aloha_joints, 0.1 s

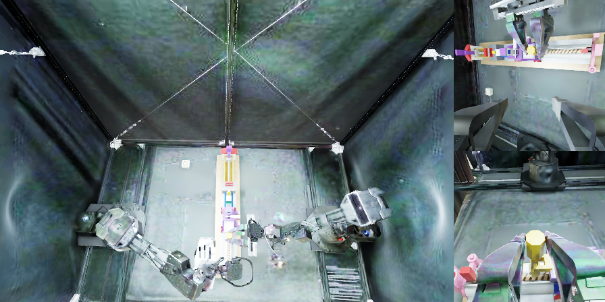R joints 13 -3 49 22 -35 -16, -61 -18 183, -2 96 -27, 100 2 1, 19. L joints -31 22 -39 32 111 -20, -120 58 299, 50 -14 -86, -87 -2 -50, 56. Camera -208 17 1216, 45 -1 -89, 2 -100 2
[-0.539, 0.384, -0.675, 0.559, 1.946, -0.342, 0.93, 0.220, -0.048, 0.850, 0.388, -0.612, -0.282, 0.32]

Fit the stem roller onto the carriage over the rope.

[-0.539, 0.384, -0.675, 0.559, 1.946, -0.342, 0.94, 0.205, -0.051, 0.856, 0.360, -0.608, -0.266, 0.00]
